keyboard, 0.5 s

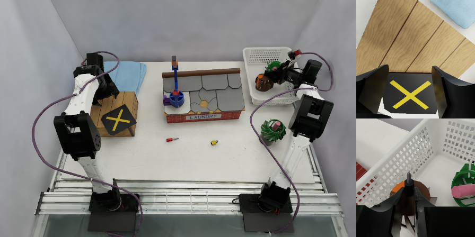R 419 842 749, -66 17 73, 75 23 62, 14. L -355 806 583, -24 90 36, 84 0 55, 69. Camera 958, -3 86 51, 100 4 0

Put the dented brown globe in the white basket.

R> f1 s1 z23
